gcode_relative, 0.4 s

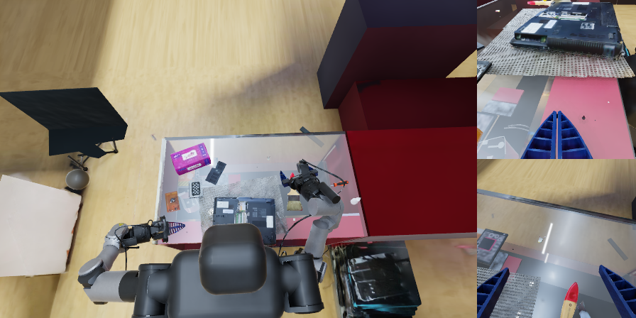R 437 -313 173, 77 23 -59, 28 -96 -1, 102. L 234 232 14, 16 -92 -34, -98 -17 0, 2. Camera 44 -45 1287, 38 -2 -92, -6 -100 -1

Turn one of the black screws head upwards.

T2 G91 G1 X0.7 Y0.2 Z-1.1 A0.0 B0.0 C0.0 S0.0
